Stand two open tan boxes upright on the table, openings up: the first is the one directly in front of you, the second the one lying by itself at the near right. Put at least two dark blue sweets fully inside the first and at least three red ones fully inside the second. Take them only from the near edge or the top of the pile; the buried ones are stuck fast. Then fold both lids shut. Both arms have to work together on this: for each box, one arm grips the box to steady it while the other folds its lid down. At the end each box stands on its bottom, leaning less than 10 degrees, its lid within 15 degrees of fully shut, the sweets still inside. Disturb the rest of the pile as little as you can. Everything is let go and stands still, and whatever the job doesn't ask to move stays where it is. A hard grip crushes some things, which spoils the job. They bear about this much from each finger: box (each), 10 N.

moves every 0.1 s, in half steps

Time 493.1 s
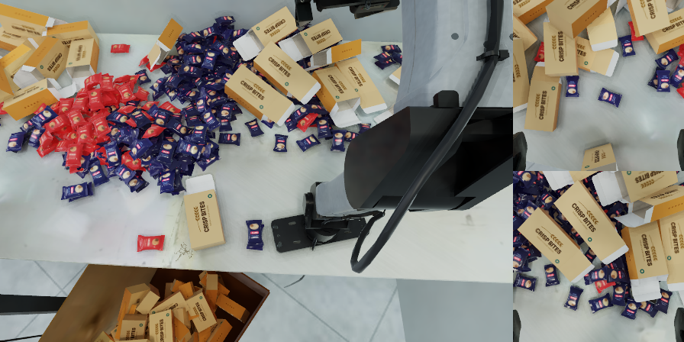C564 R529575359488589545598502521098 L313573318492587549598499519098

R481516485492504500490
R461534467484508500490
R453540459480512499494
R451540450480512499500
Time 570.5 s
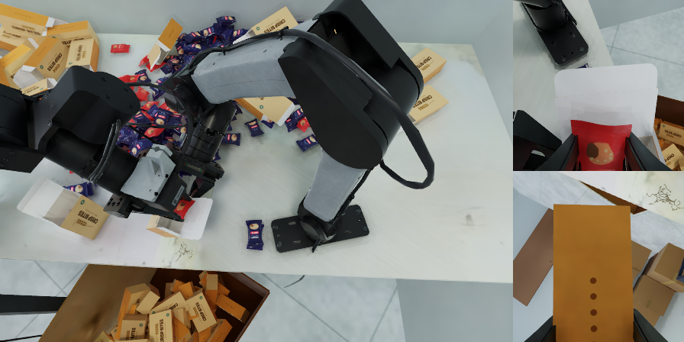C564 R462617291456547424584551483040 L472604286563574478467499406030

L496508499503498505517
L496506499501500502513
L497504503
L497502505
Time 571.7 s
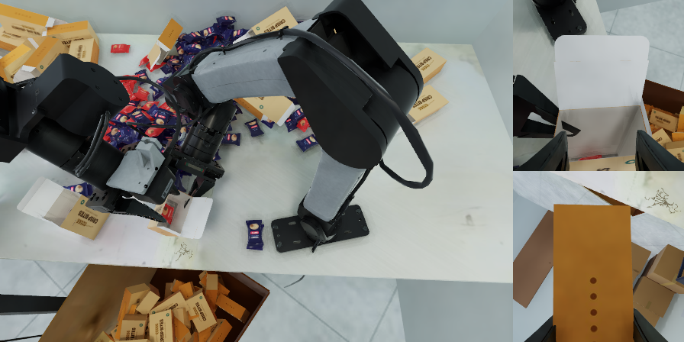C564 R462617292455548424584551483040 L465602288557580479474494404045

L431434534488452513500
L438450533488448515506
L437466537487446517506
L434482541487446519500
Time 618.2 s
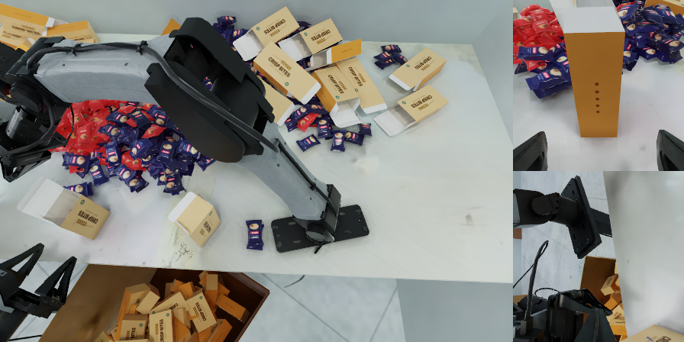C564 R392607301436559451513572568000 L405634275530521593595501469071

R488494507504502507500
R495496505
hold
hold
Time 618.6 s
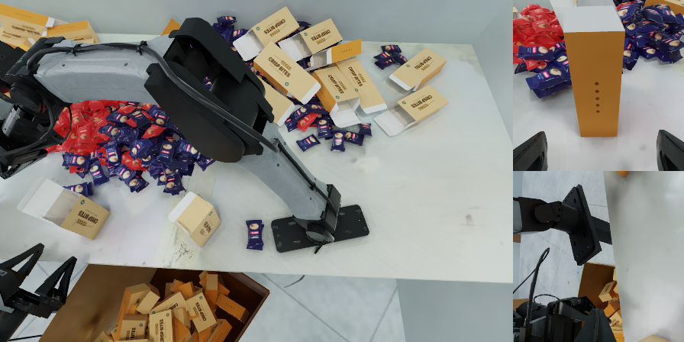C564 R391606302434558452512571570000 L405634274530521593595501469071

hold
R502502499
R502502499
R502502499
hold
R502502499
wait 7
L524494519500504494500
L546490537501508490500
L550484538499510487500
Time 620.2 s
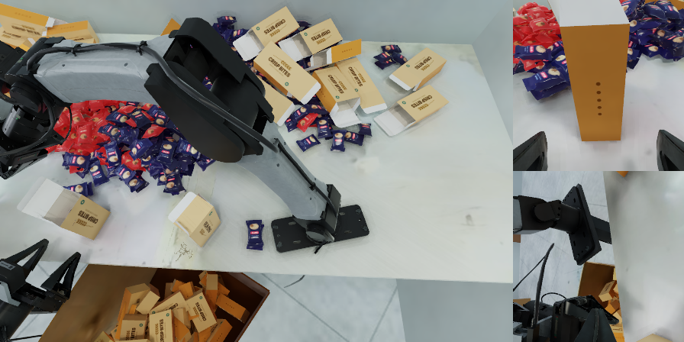C564 R391607302434558452512571569000 L405636278531522593595503468071

L550482540500508485500
L544482538500508485500
L530486537499506487500
L521494532500506492500
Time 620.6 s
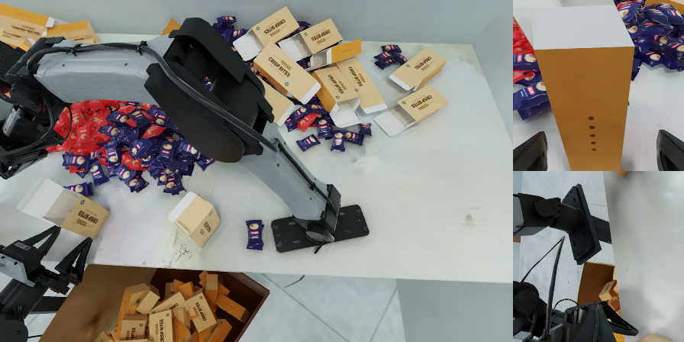C564 R391607302434558452512571569000 L409636285532521592594502467071

L516496525500504494500
L512498524500504494500
L509496521500502494500
L507496514
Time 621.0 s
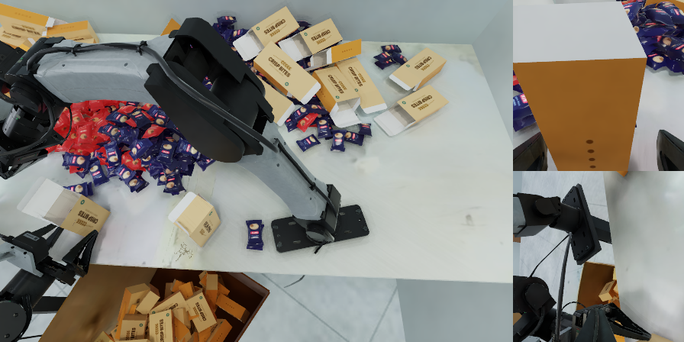C564 R391607302434558452512571569000 L410637288532521592594502467071

L503498511499500496500
L499500512
L496504515501498498500
L496504515
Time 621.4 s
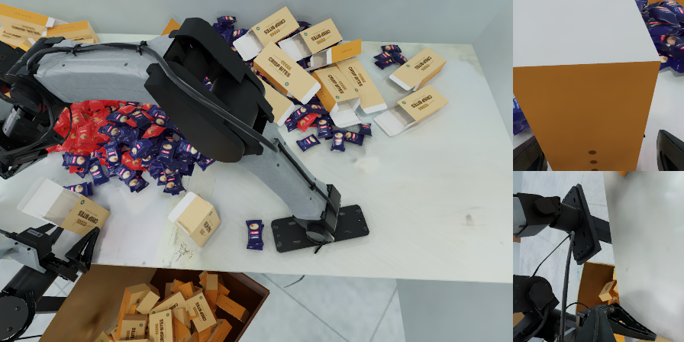C564 R391607302434558452512571569000 L410638290531522593594503467071

L497500512
L498496508
L501494504500500494500
L499494504
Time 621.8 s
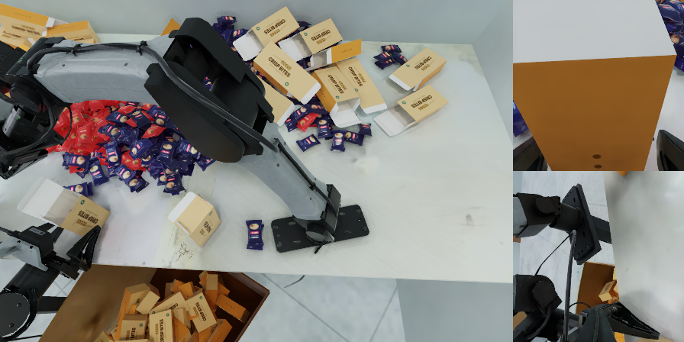C564 R391607302434558452512571569000 L410638291531522593595504468071

L499494504
L499496504
L499496502499500496475
L499496502499500496475
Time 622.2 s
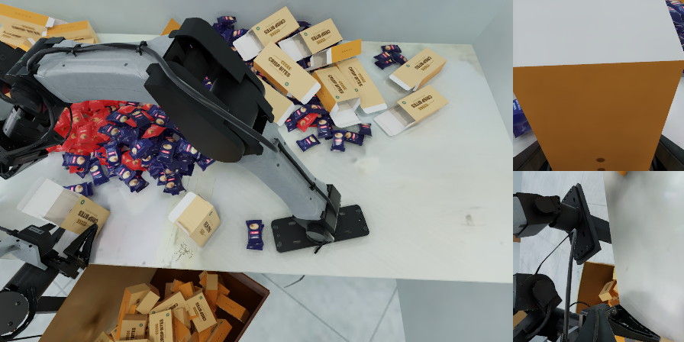C564 R391607302435558452512571569000 L409638291531522593595503468054

L500496500499500498486
hold
hold
hold
L500496500501500498492
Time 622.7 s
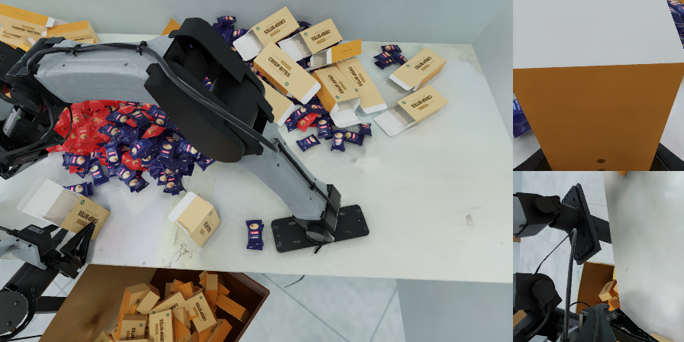C564 R391607302435558452512571569000 L409638291531522593595502468045

L500498500501500498492
L500500500500500500495
hold
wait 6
R496514501499500502500
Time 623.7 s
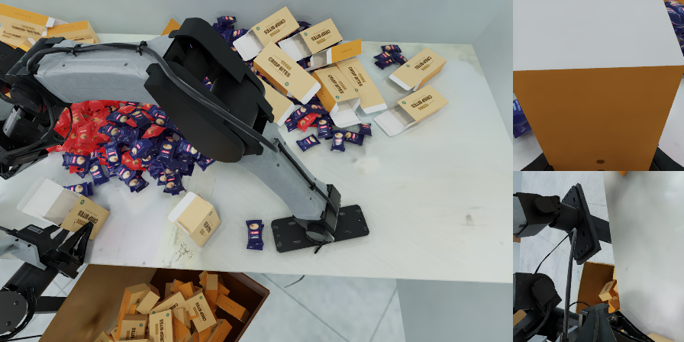C564 R391607302435558452512571569000 L409638291531522592595502468040

R489528501501500504500
R498536499
R507536496
R523516491501500504500
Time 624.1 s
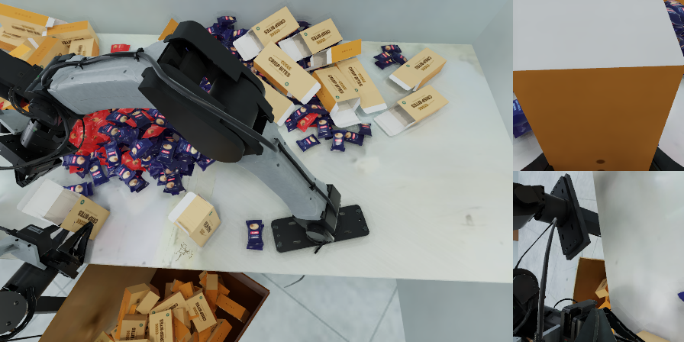C564 R393615301435559452514571569000 L409638291531522592595502468040

R532484488502500507500
R544476482
R546468483
R541458484504500509500
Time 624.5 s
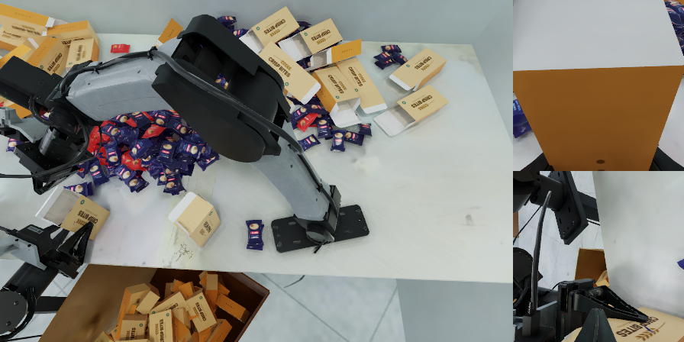C564 R401616298438560450516572568000 L409638291531522592595502468040

R538452487505500514500
R536460489507500514500
R534472488507500514500
R530486489505500514500
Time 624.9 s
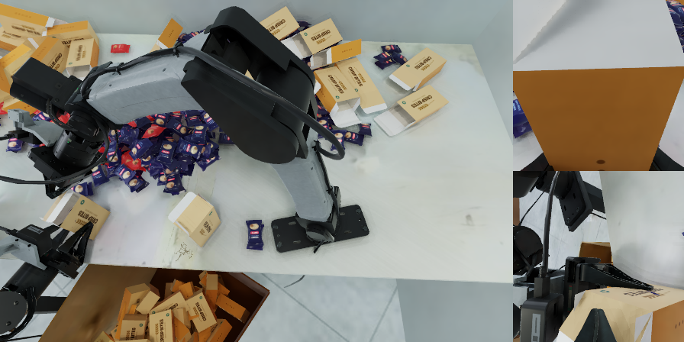C564 R409615295437560451515572568000 L409638291531522592595502468040

R525494492505500514500
R514492495505500514500
R504488499505500512500
R498484499505500512500
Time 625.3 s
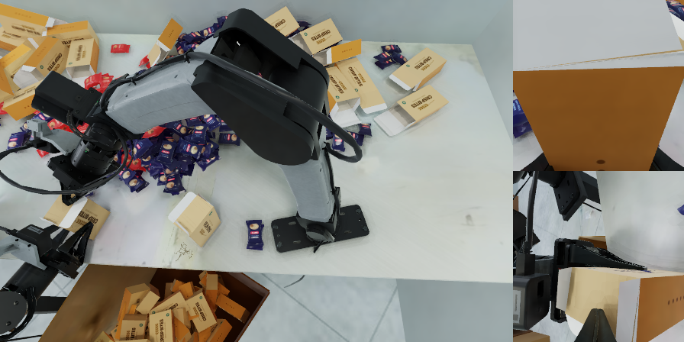C564 R413619294437560450515572568000 L409638291531522592595502468040

R498484499505500512500
R500486500504500509500
R500488500504500509500
R504492499502500507500
